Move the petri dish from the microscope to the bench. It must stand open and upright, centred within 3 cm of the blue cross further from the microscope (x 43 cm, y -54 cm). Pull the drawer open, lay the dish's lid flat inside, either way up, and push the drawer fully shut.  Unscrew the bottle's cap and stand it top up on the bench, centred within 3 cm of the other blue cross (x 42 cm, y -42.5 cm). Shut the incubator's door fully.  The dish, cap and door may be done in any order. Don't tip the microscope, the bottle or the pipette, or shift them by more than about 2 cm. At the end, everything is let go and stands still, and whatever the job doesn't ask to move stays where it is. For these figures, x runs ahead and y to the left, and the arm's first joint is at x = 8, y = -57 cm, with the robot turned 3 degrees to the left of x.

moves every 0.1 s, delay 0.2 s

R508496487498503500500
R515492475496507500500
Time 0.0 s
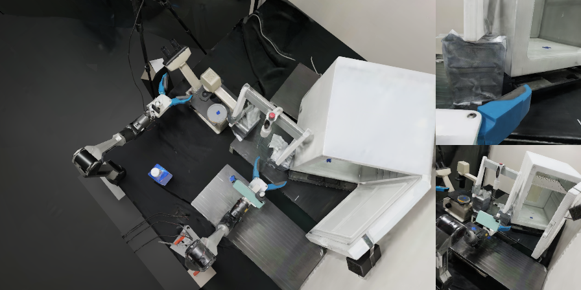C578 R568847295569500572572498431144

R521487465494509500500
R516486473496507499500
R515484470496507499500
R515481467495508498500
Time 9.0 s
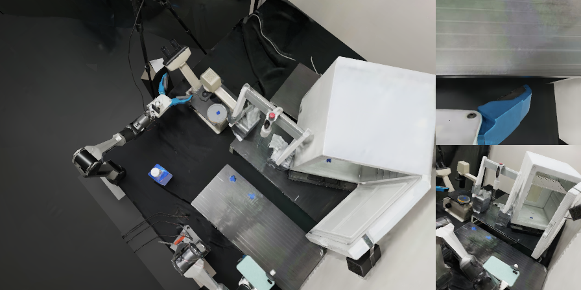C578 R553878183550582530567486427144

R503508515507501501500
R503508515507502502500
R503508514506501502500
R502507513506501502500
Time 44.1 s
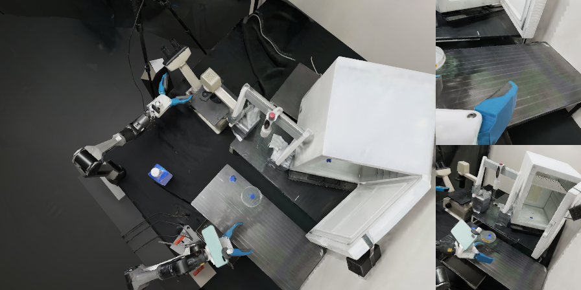C578 R536842220589535530537484409101

R516500547509489499500
R514500548508488498500
R511501548507488498508
R508502548506488497508
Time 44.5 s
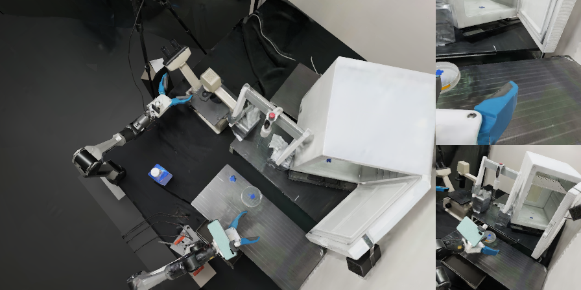C578 R542842232586531541546491411102

R505503548506488497500
R501505548506488497500
R497506544506489498500
R496506537505491499500
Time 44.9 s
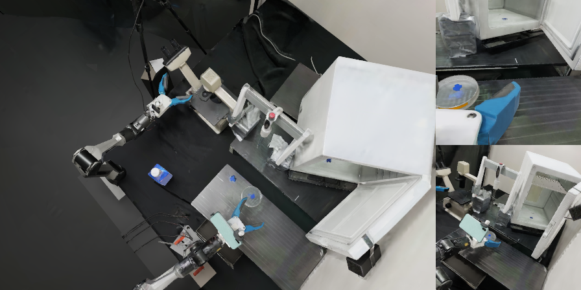C578 R545841249579524556559495419110

R496506530505493499500
R497506520503495500500
R498511512502497501500
R499515507
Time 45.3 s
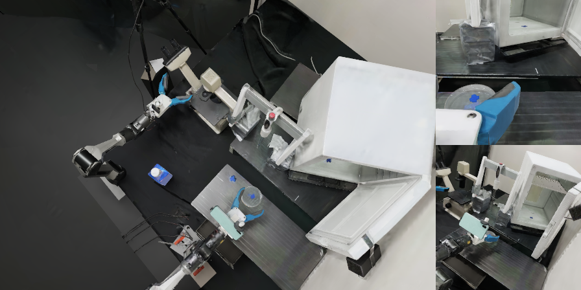C578 R544842260573519565567497426110

R499518505
R498517504
R498515504
R498514504
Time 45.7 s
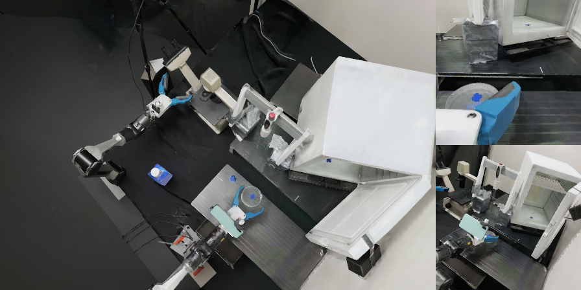C578 R544845262573519566568498426110

R498514504
R499513503501499500500
R499511503
R499508502
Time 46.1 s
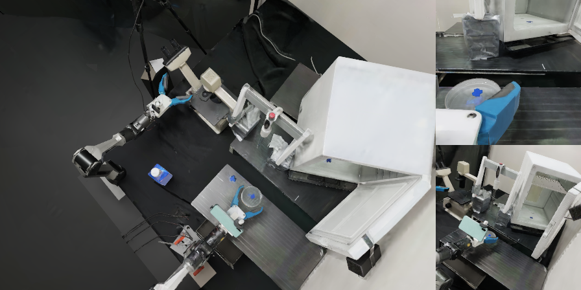C578 R543848262572518567568498427110

R499505502
R498505502
R498505502
R499506502
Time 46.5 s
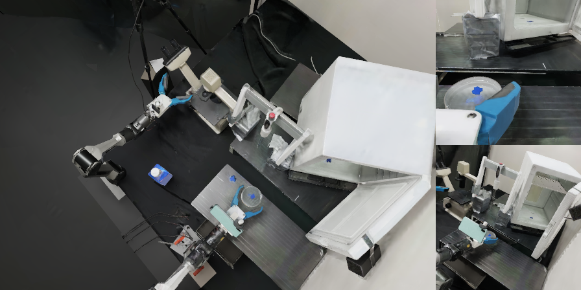C578 R543849263572517567568498427110

R499505502
R499504501
hold
hold
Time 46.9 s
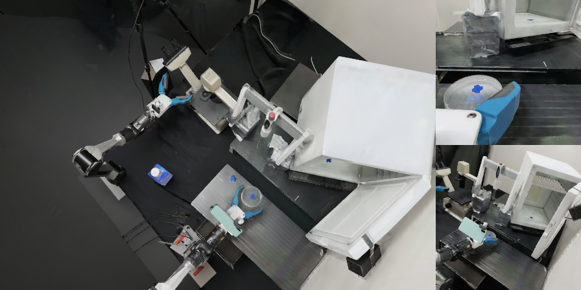C578 R543850263572518567568499427110

hold
hold
R500500500500500500469
R500500500500500500469
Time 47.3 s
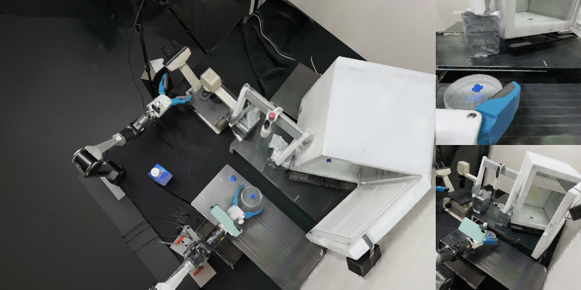C578 R543850263572518567568499427110

R500500500500500500481
R500500500500500500491
R500500500500500500491
R500500500500500500491
